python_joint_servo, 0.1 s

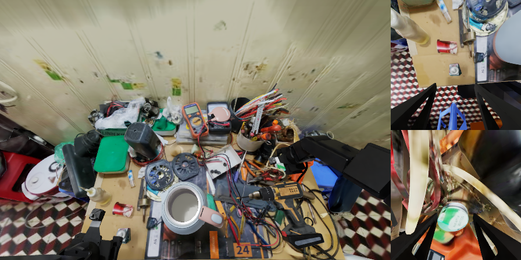R joints -28 39 59 -53 25 52 4, 446 -382 19, 0 0 -100, 99 13 0, 71. L joints 8 -63 -97 124 87 60 11, 170 294 143, 25 -2 -97, -8 -100 0, 74. Torso joints 40. Base. Camera 219 27 730, 50 0 -86, -1 -100 0
right.servo_j([-0.482, 0.678, 1.034, -0.921, 0.437, 0.909, 0.076])
right.gripper.move(0.071)
left.servo_j([0.137, -1.105, -1.699, 2.161, 1.520, 1.050, 0.185])
left.gripper.move(0.074)
torso.move(0.040)
base.move(0.000, 0.000, 0.000)

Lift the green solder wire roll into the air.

right.servo_j([-0.479, 0.677, 1.035, -0.921, 0.437, 0.908, 0.076])
right.gripper.move(0.031)
left.gripper.move(0.075)
